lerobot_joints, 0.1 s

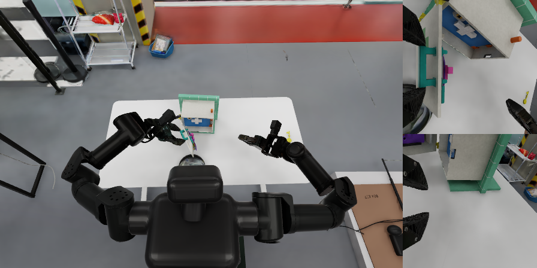R joints -19 -69 31 -102 -124 34 -15, 480 -235 120, 51 56 -65, -8 -73 -68, 36. L joints -52 52 -48 -118 50 64 -26, 466 85 179, 25 -60 -76, -91 -42 3, 63. Camera -122 -30 1256, 49 1 -87, 1 -100 -1
{"right_j1.pos": -18.7, "right_j2.pos": -68.8, "right_j3.pos": 31.4, "right_j4.pos": -101.7, "right_j5.pos": -124.0, "right_j6.pos": 33.8, "right_j7.pos": -14.7, "right_grip.pos": 38, "left_j1.pos": -51.7, "left_j2.pos": 52.4, "left_j3.pos": -48.2, "left_j4.pos": -118.1, "left_j5.pos": 50.5, "left_j6.pos": 63.8, "left_j7.pos": -25.7, "left_grip.pos": 67}

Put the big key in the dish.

{"right_j1.pos": -21.3, "right_j2.pos": -69.4, "right_j3.pos": 31.8, "right_j4.pos": -98.8, "right_j5.pos": -122.1, "right_j6.pos": 36.8, "right_j7.pos": -15.4, "right_grip.pos": 38, "left_j1.pos": -48.3, "left_j2.pos": 48.4, "left_j3.pos": -42.6, "left_j4.pos": -119.2, "left_j5.pos": 56.2, "left_j6.pos": 70.3, "left_j7.pos": -15.1, "left_grip.pos": 24}
